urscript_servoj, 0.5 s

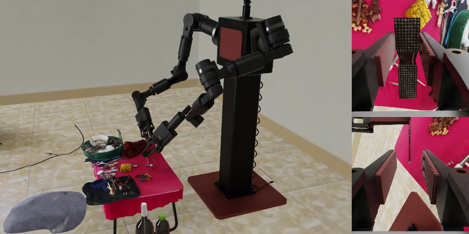R joints -76 97 122 -55 61 84 -52, 449 -78 144, 0 85 -53, 44 -47 -76, 29. L joints 14 75 -166 79 153 34 -166, 497 22 127, 43 -47 -77, 42 -65 63, 27. Camera 941 1677 956, -32 -88 -34, -94 34 0
servoj([-1.3338, 1.6980, 2.1376, -0.9585, 1.0657, 1.4604, -0.9022]) # right
rq_move(167) # right
servoj([0.2516, 1.3066, -2.8900, 1.3782, 2.6730, 0.5956, -2.8918]) # left
rq_move(174) # left

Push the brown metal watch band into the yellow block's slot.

servoj([-1.3571, 1.7320, 2.1491, -0.9541, 1.0863, 1.4213, -0.9294]) # right
rq_move(179) # right
servoj([0.2443, 1.3034, -2.8873, 1.3749, 2.6728, 0.5929, -2.8864]) # left
rq_move(183) # left
